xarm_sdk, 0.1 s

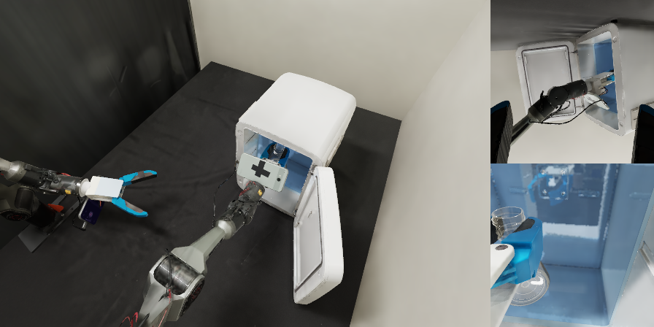R 733 -125 160, 96 25 -12, 25 -97 0, 32. L 307 40 168, 63 -75 -19, 77 63 11, 117. Camera 244 -437 874, 41 41 -82, 70 -71 0
right.set_servo_cartesian([733.1, -124.7, 160.4, 178.5, -83.0, 15.8])
right.set_gripper_position(202)
left.set_servo_cartesian([307.4, 40.1, 168.2, 149.4, 77.5, 99.1])
left.set_gripper_position(732)

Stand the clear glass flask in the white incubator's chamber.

right.set_servo_cartesian([743.7, -124.1, 154.1, 180.8, -82.9, 13.5])
right.set_gripper_position(0)
left.set_servo_cartesian([307.5, 40.1, 168.1, 149.5, 77.5, 99.1])
left.set_gripper_position(740)
